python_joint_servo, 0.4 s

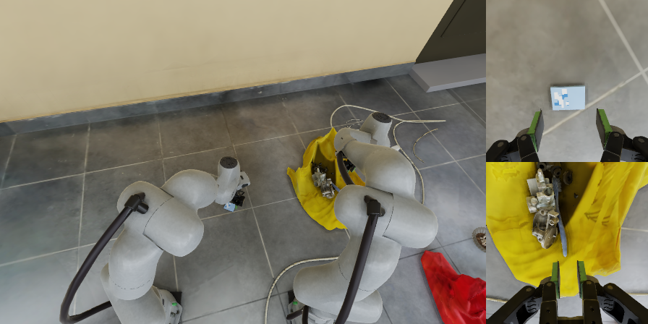R joints -16 10 -6 -117 1 126 -43, 538 -520 200, 0 0 -100, 38 -93 0, 25. L joints -50 20 17 -132 -13 148 0, 441 28 44, -2 0 -100, -37 -93 1, 69. Camera -128 4 1224, 57 -3 -82, -1 -100 3
right.servo_j([-0.278, 0.172, -0.097, -2.041, 0.009, 2.206, -0.759])
right.gripper.move(0.025)
left.servo_j([-0.877, 0.341, 0.305, -2.303, -0.221, 2.590, -0.002])
left.gripper.move(0.069)

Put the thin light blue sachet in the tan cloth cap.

left.servo_j([-0.863, 0.407, 0.284, -2.297, -0.258, 2.664, 0.027])
